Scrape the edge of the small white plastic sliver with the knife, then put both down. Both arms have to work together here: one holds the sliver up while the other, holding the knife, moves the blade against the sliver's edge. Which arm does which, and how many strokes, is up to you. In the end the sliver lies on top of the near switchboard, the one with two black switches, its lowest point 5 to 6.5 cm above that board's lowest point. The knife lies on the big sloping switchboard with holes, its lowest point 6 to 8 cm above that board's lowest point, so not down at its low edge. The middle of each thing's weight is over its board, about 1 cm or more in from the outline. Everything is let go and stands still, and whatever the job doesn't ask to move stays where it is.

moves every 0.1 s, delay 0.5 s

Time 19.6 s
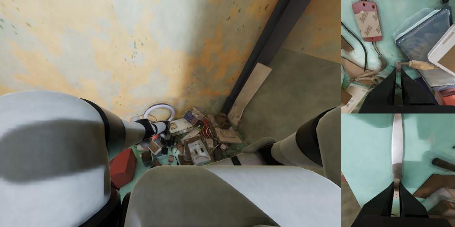C546 R530685287508600505464498593011e584576281 L496686339501600496403502523010e464570299

R505465501499501501490 L497476498490485494490
R505468501499503504490 L499473501491485494490
R506473500499505507490 L498472499491485494490
R504477501499506510490 L498473495491485493490
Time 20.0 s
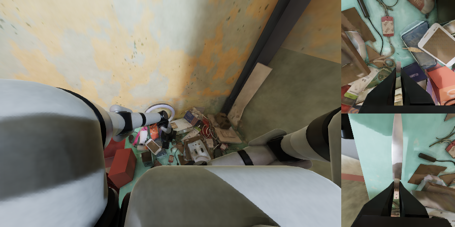C546 R529669287507600505464498593011e588568284 L494669341506600492401507513010e452562299

R502478505499506512490 L498475491491485494490
R503479504499506512490 L497477488491486494490
R503481505499507512490 L497482483490486494490
R502483506499507511490 L497485483490485495490
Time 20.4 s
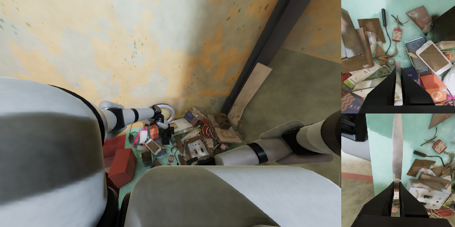C546 R530658286501600503467498594011e594560282 L494661339516597481401515492010e447558298

R500487507499507511490 L497487478490485495490
R498490505498506512490 L499486475491485494490
R498493506498506513490 L498486473490485494490
R498495507498506512490 L498485474490485494490
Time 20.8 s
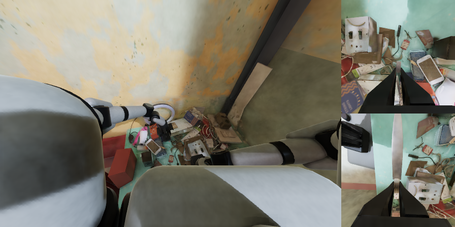C546 R529648287481598502477494597011e604551274 L495651333533590471409523465010e438553294

R498497507498506512490e505491493 L499485475491485494490
R497497507498506512490e504492495 L500485474491485494490
R500498512499507511490 L499485473490484494490
R497497514500507512490 L499485474490484493490
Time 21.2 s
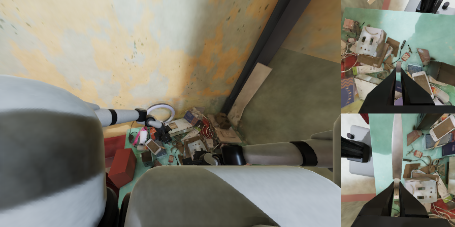C546 R528644291464593502487492599011e609546269 L495645321547582467420523444010e429549288

R497500511499506512490 L499486475491484494490
R497501508498506512490 L500486474491484494490
R497500509498506512490 L501487474490485493490
R496500507498506512490 L500490478489484494490
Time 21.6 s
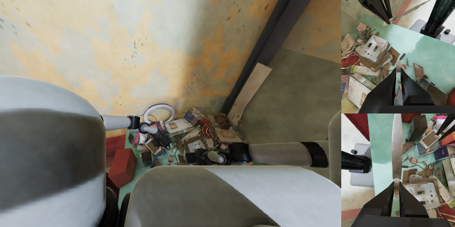C546 R525641294448585504497493600011e611544266 L496639310561572467437520425010e421545281

R496501506498506512490 L504491481490485494490
R497501505499506511490 L508491482491487494490
R499501503499504508490 L507493489493490496490
R495502500499503505490 L508496496495493497490
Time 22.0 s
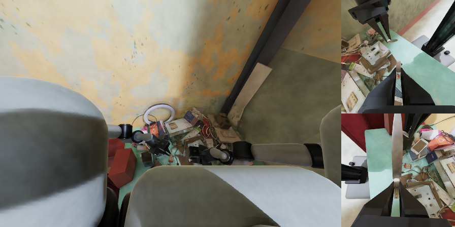C546 R523641298435576507505495600011e612546264 L497634301573563472453515413010e416541274

R491502500499503504490 L509498502497494498490
R489502499500502504490 L511498502497495498490
R489501500500501504490 L509498501497495498490
R492501501500501504490 L508499501497496498490
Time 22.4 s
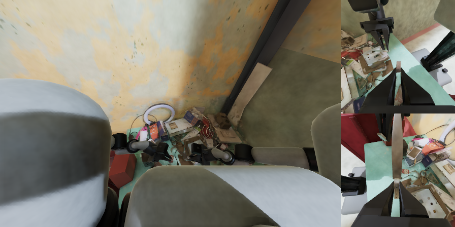C546 R521641300425566511512498599011e613549263 L499631294581554478470506405010e414539269

R494500502500501503490 L508499501498497498490
R494500501500502503490 L508499501498497498490
R494500501500502503490 L507498502498497498490
R494501501 L507498502498497498490
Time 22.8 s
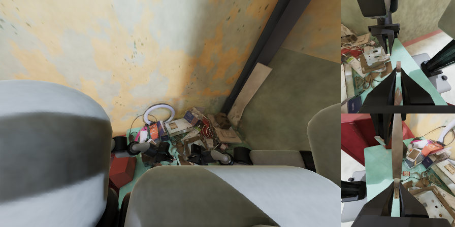C546 R519642299423563512515500599011e612552263 L501631295584551482478503403010e413540268

R496500502 L506498502
R497499502 L504498501
L503498501
L502499501
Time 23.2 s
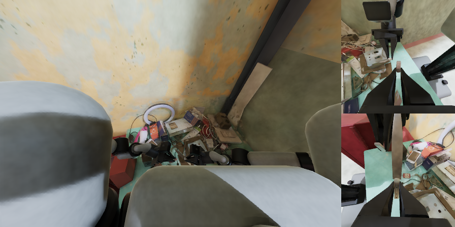C546 R516643298421560513517500599011e612554263 L503631294586549484481500402010e414541269

L502499502
L502499502
hold
hold
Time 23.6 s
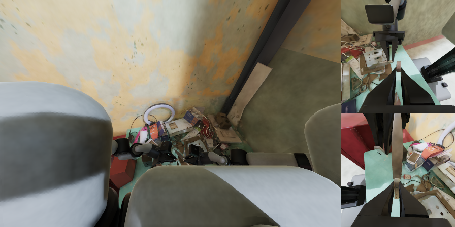C546 R515643298421560513517500599011e611555263 L504630294586548484482499402010e414542269

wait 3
R500501499
R498502497
R498501497
R498501495
R499501494
R499501493
R499501491
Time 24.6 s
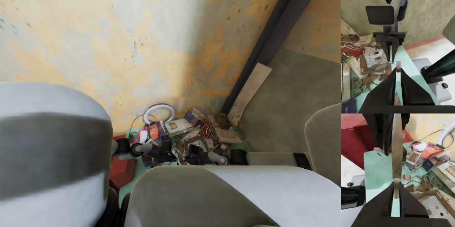C546 R515643299421559514518500598011e611555263 L505630295586548484483499402010e414542269

R500501490
R499501490
R499501491
R500501490
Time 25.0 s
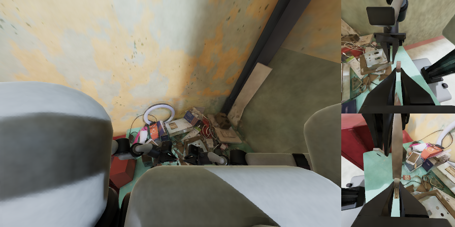C546 R515643299421559515518500598011e611556263 L505630295586548484483499402010e414542269

R500501490
R500502490
R500501490
R499501489
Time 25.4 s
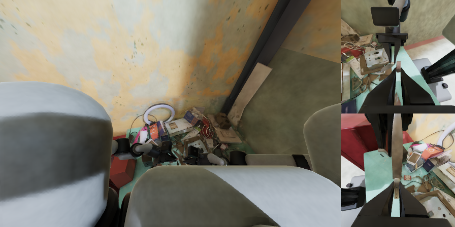C546 R514643297420559515518500598011e611556263 L505630295586548485483499402010e414542269

R499501488
R500500500500500500490
hold
hold
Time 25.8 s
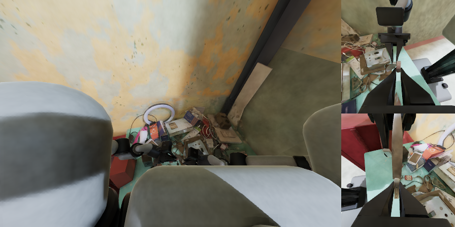C546 R514643296421559516519499598011e611556262 L505630294586548484483499402010e414542269

R500500497
R500500497
R500500497
R502500497
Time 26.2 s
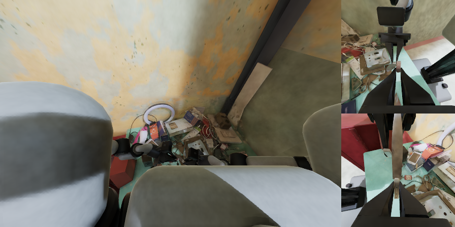C546 R515643295421559516519499598011e612555262 L505630294586548484483499402010e414542269

R505500497
R507500497
R507500497
R507499497
R508499497
R507500505
R505500514
R499499515
R493496514
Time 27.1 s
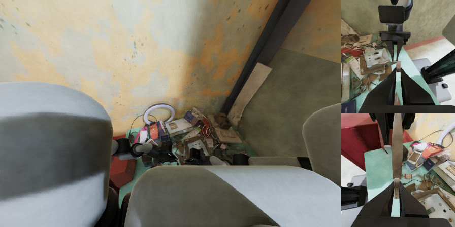C546 R517642295421559516519499598011e612554261 L505630294586548484483499402010e414542269

R488498505
R488500502
R492499497
R495498492
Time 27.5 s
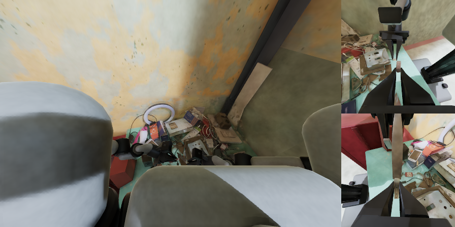C546 R519643297421560515519500598011e612554262 L505630294586548484483499402010e414542269

R498500490
R499501490
R503501495
R506500497
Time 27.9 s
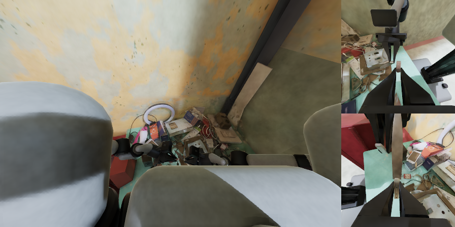C546 R515643298421559516519499598011e611555263 L505630294586548484483499402010e414542269

R507500497
R506499497
R506499497
R508499496
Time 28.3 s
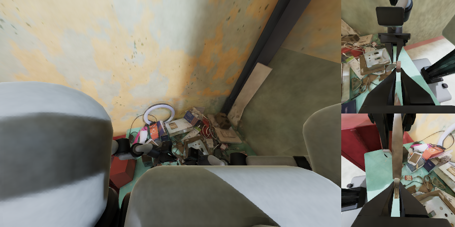C546 R514643295421559516519499598011e611555262 L505630294586548484483499402010e414542269

R507500505
R505500513
R498499515
R493497514
